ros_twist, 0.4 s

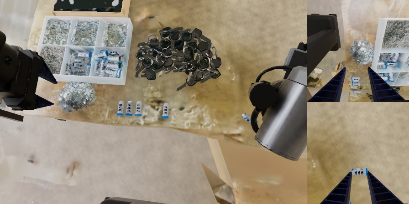R 351 -369 17, 36 -13 -92, -30 -96 2, 35. L 309 141 97, -4 -10 -99, 100 3 -4, 50. Camera 173 -202 715, 21 16 -97, 11 -98 -14

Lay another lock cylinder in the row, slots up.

right_twist: {linear: {x: 0.001, y: 0.000, z: 0.037}, angular: {x: 0.00, y: 0.02, z: -0.01}}
right_gripper: {position: 0.023}
left_twist: {linear: {x: 0.000, y: 0.000, z: 0.000}, angular: {x: 0.00, y: 0.00, z: 0.00}}
left_gripper: {position: 0.050}
